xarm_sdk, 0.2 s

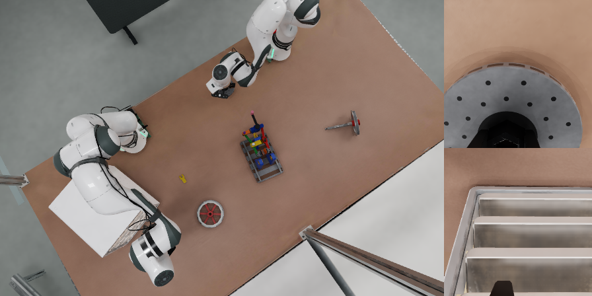R 473 -642 266, -55 -16 -82, 31 -95 -3, 0. L 16 98 48, -17 17 -97, -69 -72 0, 30. Camera 547 -258 1466, -16 9 -98, 56 83 -1
right.set_servo_cartesian([473.0, -641.6, 265.9, -178.1, 34.8, 19.3])
right.set_gripper_position(0)
left.set_servo_cartesian([15.7, 98.2, 47.6, 180.0, 14.0, -44.0])
left.set_gripper_position(289)

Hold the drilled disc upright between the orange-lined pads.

right.set_servo_cartesian([471.0, -625.0, 269.0, -176.6, 35.0, 19.8])
right.set_gripper_position(314)
left.set_servo_cartesian([14.6, 96.0, 55.2, 179.7, 13.9, -44.2])
left.set_gripper_position(0)
